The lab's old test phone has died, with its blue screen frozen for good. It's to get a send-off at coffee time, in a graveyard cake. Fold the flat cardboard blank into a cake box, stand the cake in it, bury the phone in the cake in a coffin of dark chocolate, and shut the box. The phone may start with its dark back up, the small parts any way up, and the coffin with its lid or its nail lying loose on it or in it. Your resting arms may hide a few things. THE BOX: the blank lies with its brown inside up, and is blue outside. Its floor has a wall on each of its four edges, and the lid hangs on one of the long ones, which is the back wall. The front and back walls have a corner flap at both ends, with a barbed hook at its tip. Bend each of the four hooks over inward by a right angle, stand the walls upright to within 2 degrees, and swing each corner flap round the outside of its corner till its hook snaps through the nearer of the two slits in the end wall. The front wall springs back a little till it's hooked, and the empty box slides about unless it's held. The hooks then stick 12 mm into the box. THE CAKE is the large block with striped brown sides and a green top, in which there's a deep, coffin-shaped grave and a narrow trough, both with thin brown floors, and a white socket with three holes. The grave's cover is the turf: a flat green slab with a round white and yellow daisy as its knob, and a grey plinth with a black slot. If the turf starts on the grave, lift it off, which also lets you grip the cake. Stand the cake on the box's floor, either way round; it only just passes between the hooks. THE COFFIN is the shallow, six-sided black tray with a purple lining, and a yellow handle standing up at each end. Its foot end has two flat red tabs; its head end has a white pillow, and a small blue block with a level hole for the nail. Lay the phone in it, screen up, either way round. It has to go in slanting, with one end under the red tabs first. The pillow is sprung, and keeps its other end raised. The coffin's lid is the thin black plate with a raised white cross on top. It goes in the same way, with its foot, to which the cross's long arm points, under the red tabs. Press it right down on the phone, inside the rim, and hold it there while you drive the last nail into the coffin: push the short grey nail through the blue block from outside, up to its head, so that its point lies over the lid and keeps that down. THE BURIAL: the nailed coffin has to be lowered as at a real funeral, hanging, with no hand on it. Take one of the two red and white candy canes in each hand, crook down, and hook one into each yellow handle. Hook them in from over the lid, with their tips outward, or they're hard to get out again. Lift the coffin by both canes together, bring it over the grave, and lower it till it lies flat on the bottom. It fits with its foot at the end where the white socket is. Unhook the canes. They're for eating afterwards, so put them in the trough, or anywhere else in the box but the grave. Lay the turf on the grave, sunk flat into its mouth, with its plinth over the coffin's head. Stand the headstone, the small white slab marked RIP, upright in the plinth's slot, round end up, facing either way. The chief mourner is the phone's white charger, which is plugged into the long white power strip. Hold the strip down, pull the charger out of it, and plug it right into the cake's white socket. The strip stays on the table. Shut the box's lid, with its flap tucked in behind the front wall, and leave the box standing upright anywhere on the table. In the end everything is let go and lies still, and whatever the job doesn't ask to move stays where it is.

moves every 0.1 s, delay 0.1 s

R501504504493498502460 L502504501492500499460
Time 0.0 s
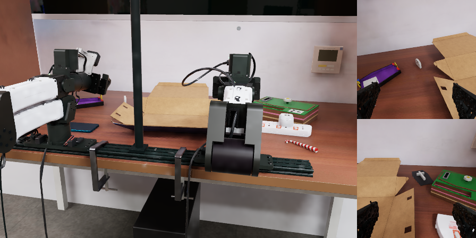C518 R545553495515512598599499485088 L429552520523512597595517475088

R502508508485497505460 L504508503484500498460
R502506511481496506467 L506507504479500497468
R499493513484494506485 L507495504481499496485
R499491514485493506493 L507492505482499495493
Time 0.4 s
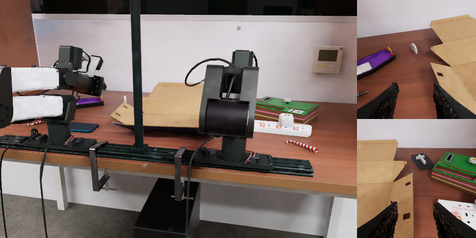C518 R547561497512536592599503486035 L431560520524536590595511470035

R499493514484492506500 L506493506482498495500
R499492515485492506500 L506494507482499494500
R499491517486492506500 L508494507482499494500
R500491518486492506500 L510494508482500494500
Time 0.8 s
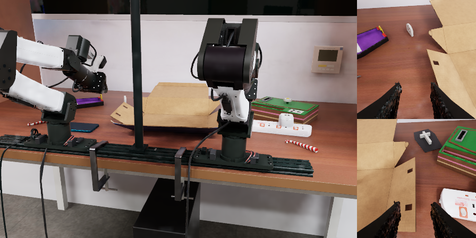C518 R547565499503560580599509489035 L432564521524558578595501470035

R502492518485493506500 L509494508482499494500
R502492519486493506500 L509494509482499494500
R503492520486493506500 L509494510482499493500
R503493520486493506500 L510494510482499493500
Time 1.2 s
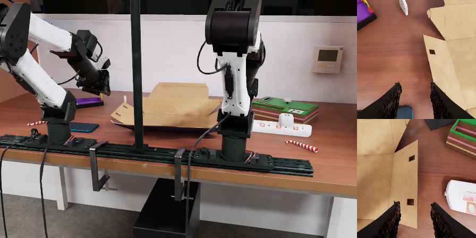C518 R547568501494577564598515491035 L434567521524574562596492472035

R504493521486493506500 L510495510482499493500
R504494521487494506500 L510496510481500493500
R505495522487494506500 L510494512482499493500
R505497522486494506500 L511496512482500494500
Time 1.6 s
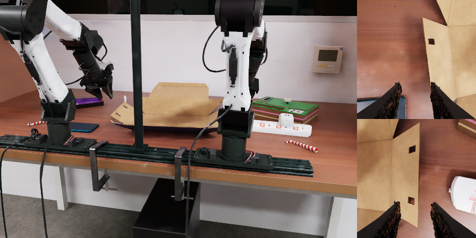C518 R547570504484589543597522492035 L436571521526588539596482477035

R505498522486494506500 L511497512482499494500
R504495519493495504500 L508494512490499495500
R504495519495496504500 L507494512491499495500
R503495517493496504500 L507494510490499495500
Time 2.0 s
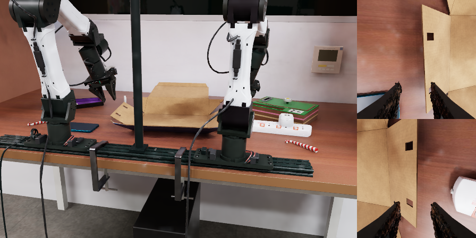C518 R548572507476594523596527491035 L438573522529594518595474482035

R503498518492496505500 L507497511489499495500
R503499518493496505500 L507497510490499495500
R503499517493496504500 L506497510490499496500
R502499518493496504500 L506497511490499496500
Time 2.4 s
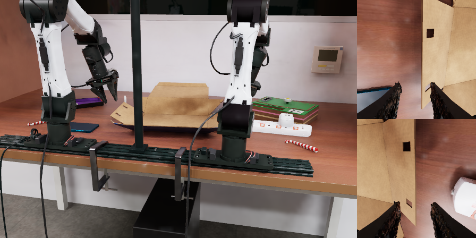C518 R549573510470595508595530490035 L440575522531595503595470487035

R502499516495496504500 L506497512492499496500
R502498513499497502500 L505495510497499496500
R502497511 L503494509500499497500
R501495510503499501500 L502493508
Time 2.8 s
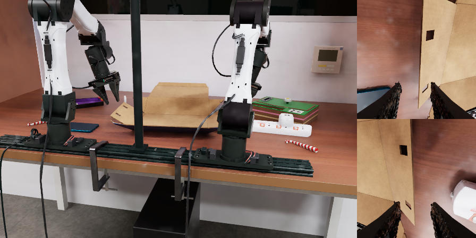C518 R550574512468595501594532489035 L441576523532595496594468490035

R501496509503499501500 L502493509
R501496509 L502494509
R501496509 L501494508
R500496509 L501494507
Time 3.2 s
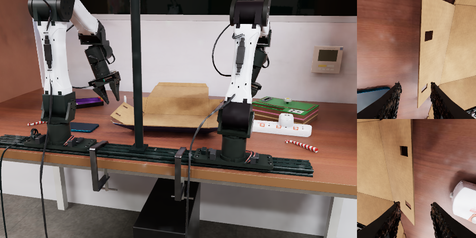C518 R550574512468595501594532490035 L441575523532595496594467490035

R500496509 L501494508
R501496509 L501494508
R501496508 L501494508
R500496509 L501495508
R500496509 L501495508
R501496509 L501496506
R501496508 L501496505
R501496509 L501496505
R500496509 L501497505
R500496509 L501497505
R500496509 L501497505
R500496508 L501497505
R501496509 L501497505
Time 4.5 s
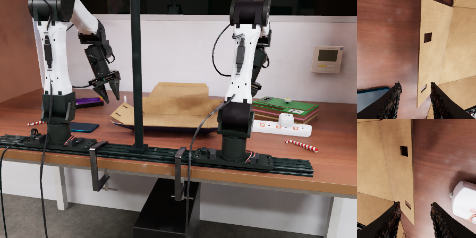C518 R550573512468595501594532490035 L441575524533594496594467490035

R500497507 L501497504
R500498506 L501498502
R499498505
R499498505
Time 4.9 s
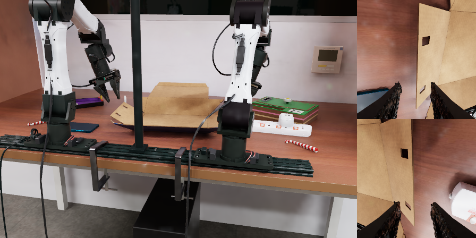C518 R550573513468595502594532491035 L441574525534594497594466490035

R499498506
R499498505
R499498505
R499498505
R499498505
R500498505
R500498505
R500499504
R499499503
R499499502
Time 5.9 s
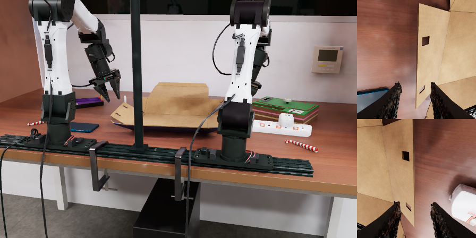C518 R550573514467594503594533491035 L441574525534594497594466491035

R499499502
R500499502
R500499502
R500499502
R500499502
R499499502
R499499502
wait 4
R497508500 L503508499
R494516500 L506516499
R491521498 L507522496
R488525492496501501500 L507526491
R489523490495501501500 L507525488496501500500
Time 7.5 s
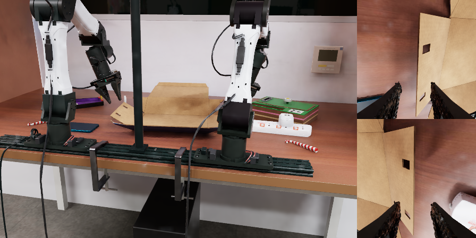C518 R549576516468595505594532494035 L442577527534594499594466491035

R492517491496502501500 L505518489497501500500
R493514492496502501500 L504515489
R493514492497502501500 L504514490
R492515492497502501500 L505516490
